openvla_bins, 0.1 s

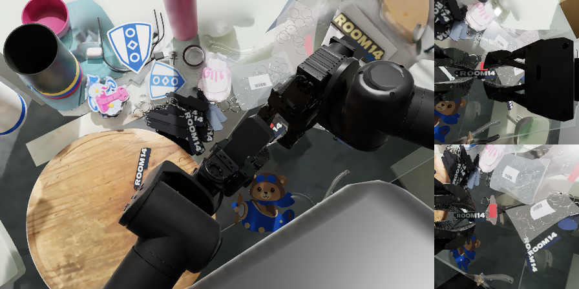R 108 -21 918, -19 36 91, 69 71 -14, 29. L 80 2 917, 45 -27 85, 69 71 -13, 13. Camera 972, 0 -18 -98

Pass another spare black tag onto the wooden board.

128 128 128 128 128 128 88 128 128 128 128 128 128 0
